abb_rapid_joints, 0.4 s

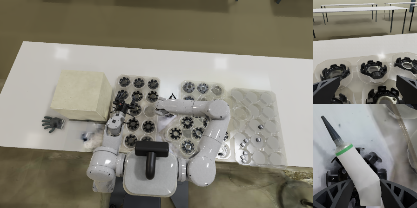R joints 2 -64 -29 -104 165 -16 -77, 376 -101 51, 20 -27 -94, -40 -90 17, 31. L joints 113 -80 -92 -124 -8 26 -7, 459 199 127, 95 -16 -28, -17 -98 -1, 80. Camera 1 -10 1201, 35 1 -94, 7 -100 2
T_ROB_R: MoveAbsJ [2.5,-64.5,-28.7,-104.2,165.1,-16.0,-77.2], vmax, fine, tool0;
T_ROB_R: g_MoveTo 30.9;
T_ROB_L: MoveAbsJ [113.1,-79.7,-92.2,-123.5,-8.1,25.9,-7.1], vmax, fine, tool0;
T_ROB_L: g_MoveTo 80.0;

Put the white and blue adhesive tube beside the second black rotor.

T_ROB_R: MoveAbsJ [2.1,-66.0,-27.9,-98.3,165.9,-11.6,-76.4], vmax, fine, tool0;
T_ROB_R: g_MoveTo 9.8;
